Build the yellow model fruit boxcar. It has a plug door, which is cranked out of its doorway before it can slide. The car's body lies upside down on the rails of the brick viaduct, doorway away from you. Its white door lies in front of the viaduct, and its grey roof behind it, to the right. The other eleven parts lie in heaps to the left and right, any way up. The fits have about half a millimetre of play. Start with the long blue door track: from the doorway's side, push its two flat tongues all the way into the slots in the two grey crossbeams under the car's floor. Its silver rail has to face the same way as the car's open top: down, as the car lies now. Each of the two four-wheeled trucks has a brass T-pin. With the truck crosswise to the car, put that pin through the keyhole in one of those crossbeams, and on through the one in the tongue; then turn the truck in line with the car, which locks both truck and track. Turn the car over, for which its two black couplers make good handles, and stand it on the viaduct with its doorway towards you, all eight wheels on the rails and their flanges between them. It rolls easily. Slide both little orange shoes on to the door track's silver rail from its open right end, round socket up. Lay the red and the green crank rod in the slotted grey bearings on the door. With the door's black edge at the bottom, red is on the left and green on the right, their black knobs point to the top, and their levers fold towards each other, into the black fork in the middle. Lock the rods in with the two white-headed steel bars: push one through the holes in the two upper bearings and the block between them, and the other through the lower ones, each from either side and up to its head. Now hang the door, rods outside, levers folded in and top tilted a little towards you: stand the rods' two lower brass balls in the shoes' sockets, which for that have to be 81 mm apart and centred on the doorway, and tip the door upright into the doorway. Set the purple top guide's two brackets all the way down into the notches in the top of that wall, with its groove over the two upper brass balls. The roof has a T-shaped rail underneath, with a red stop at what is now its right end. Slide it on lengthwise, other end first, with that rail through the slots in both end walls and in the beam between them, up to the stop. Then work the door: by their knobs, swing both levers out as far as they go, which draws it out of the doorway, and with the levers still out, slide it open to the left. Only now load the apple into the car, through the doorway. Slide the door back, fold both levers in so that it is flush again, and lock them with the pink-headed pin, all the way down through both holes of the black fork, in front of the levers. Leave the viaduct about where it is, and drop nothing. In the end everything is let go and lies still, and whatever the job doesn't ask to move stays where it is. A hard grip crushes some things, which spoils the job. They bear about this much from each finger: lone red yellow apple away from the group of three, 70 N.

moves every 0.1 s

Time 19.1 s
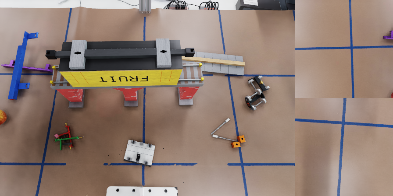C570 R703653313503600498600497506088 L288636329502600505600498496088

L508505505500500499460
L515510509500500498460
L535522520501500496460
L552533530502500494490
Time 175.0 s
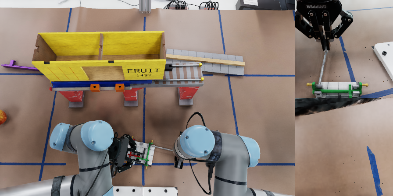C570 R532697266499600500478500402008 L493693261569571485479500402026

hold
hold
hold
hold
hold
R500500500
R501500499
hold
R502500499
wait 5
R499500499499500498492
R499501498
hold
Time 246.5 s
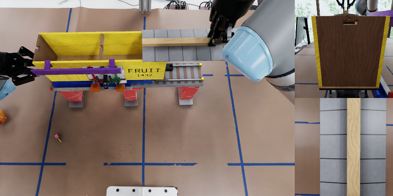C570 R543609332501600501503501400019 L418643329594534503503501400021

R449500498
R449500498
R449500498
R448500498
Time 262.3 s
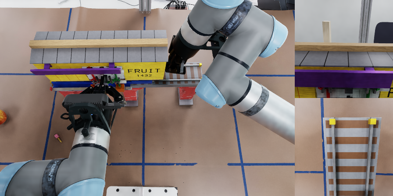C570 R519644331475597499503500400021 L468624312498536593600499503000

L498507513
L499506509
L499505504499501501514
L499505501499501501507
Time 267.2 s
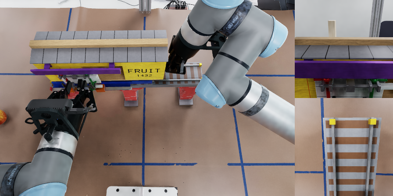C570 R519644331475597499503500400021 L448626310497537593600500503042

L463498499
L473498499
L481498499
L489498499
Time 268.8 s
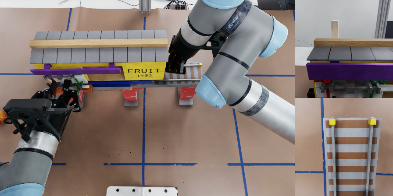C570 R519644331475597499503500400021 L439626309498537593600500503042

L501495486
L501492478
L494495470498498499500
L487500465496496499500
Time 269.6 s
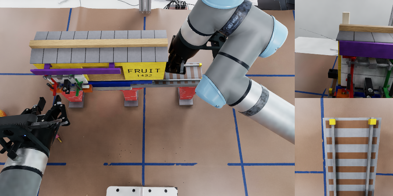C570 R519644331475597499503500400021 L428632298488545589599498514042

L409573483490469497540
L406577485493466499540
L404581486496464502540
L404582486499463505540
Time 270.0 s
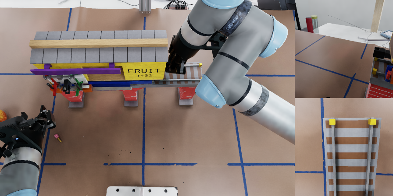C570 R519644331475597499503500400021 L406650295466551579591498541066

L404582486503462507530
L404581485506461509514
L405577485509460511505
L405573484512460513505
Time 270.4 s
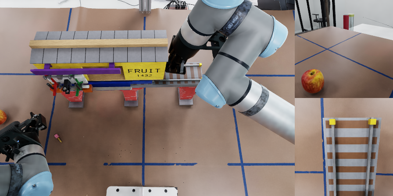C570 R519644331475597499503500400021 L383670291439546565574502568088

L419559486513465513500
L432545487512471512500
L454529491509480509500
L472517494506488506500
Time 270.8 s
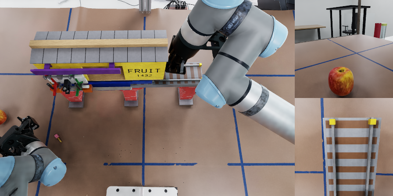C570 R519644331475597499503500400021 L366682288421533551554501584088

L485509497503494503500
L493504499502497502500
L497502500
hold
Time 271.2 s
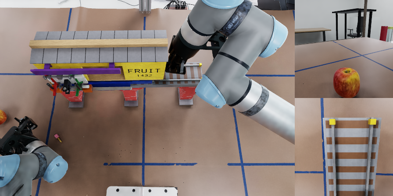C570 R519644331475597499503500400021 L364684288418531548551500586088

hold
hold
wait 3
L496501502
L492503504
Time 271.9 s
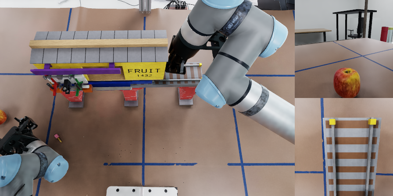C570 R519644331475597499503500400021 L363684288418530548551500586088

L481507510
L471511515
L463514520
L458516523
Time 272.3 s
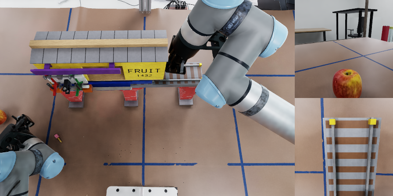C570 R519644331475597499503500400021 L358686291418530548551500586088

L457515524
L458515523
L463512520
L469511517
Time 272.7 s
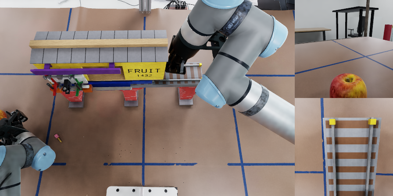C570 R519644331475597499503500400021 L348690297418530548551500586088

L476508513
L482506509
L488503506
L493502504
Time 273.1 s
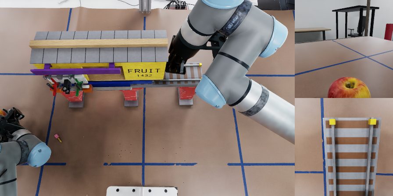C570 R519644331475597499503500400021 L344691299418530548551500586088

L496501502
L497500501
L498500500
hold
hold
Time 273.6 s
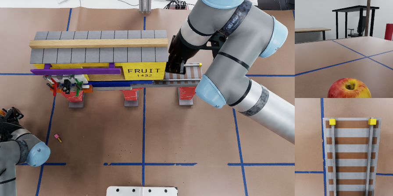C570 R519644331475597499503500400021 L343691299418530548551500586088

hold
hold
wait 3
L501500500500500499460
L501500500500500499460
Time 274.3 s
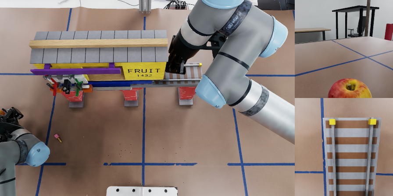C570 R519644331475597499503500400021 L343691299418530548551500586088

L501500500500500499460
hold
L500500500500500500460
L500500500500500500460
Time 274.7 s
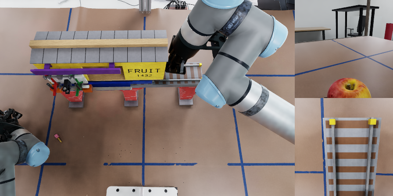C570 R519644331475597499503500400021 L343691300418531549551500586064

L500500500500500500460
L500495500500500500460
L500490500
L503478500499501501490
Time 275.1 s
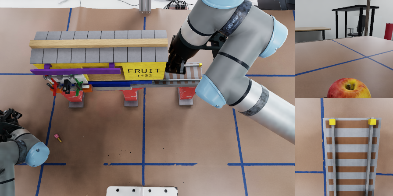C570 R519644331475597499503500400021 L343691299418531549551499586064

L505468499499502501490
L525462495497510503490
L544459491495518505490
L569460483493527507490
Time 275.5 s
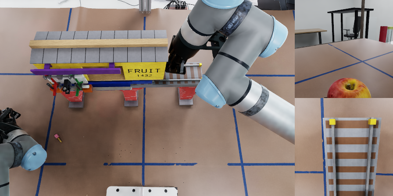C570 R519644331475597499503500400021 L348682298421530553557502582064

L588462477492534508490
L600463471491539509490
L607463467491542509490
L609462463491543508490
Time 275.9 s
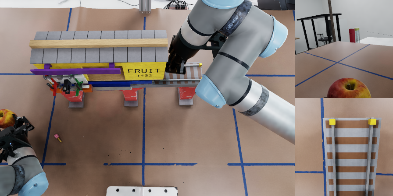C570 R519644331475597499503500400021 L371673292438530573578512561064

L610461460491544508490
L609460457492544508490
L609459455493544508490
L608457453494543507490
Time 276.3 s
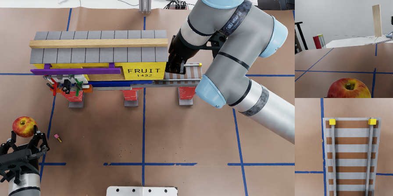C570 R519644331475597499503500400021 L397664282466532588593522528064

L608455452495543507490
L608453454496541506490
L607451457498540506490
L606450471501533503490
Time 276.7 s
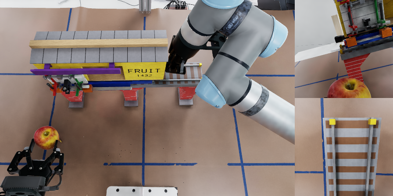C570 R519644331475597499503500400021 L423653272496535594596528494064

L605449484504526501490
L598450512507511495490
L591452536508499489490
L580453561508488483490
